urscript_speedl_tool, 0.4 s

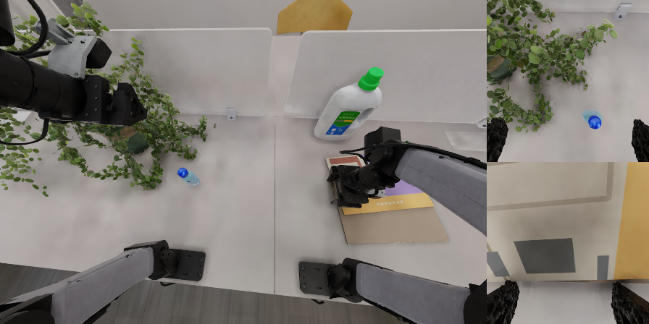R 255 533 152, -16 98 6, -4 6 -100, 71. L -255 245 233, 6 88 48, 99 -1 -10, 94. Camera 549, -5 90 44, 100 5 0

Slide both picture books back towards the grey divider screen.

speedl(in_tool([0.095, -0.004, -0.003, 0.02, 0.00, 0.08]), a=5) # right
rq_move(65) # right
speedl(in_tool([0.000, 0.000, 0.000, 0.00, 0.00, 0.00]), a=5) # left
rq_move(0) # left
